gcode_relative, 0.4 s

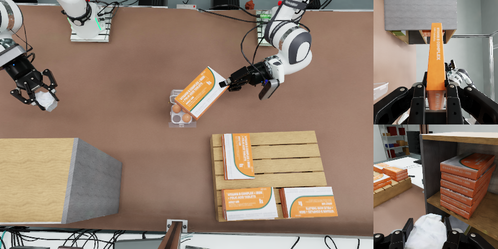R 578 -436 338, 69 61 -38, 66 -75 -1, 51. L 483 158 308, 39 -92 1, -2 1 100, 25. Camera 876 35 1040, -32 0 -95, -2 100 0

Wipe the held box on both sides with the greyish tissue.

T1 G91 G1 X-44.2 Y73.2 Z35.7 A0.5 B-0.2 C10.1 S10.4
T2 G91 G1 X-5.9 Y-114.1 Z14.4 A-0.1 B0.1 C-15.8 S0.0
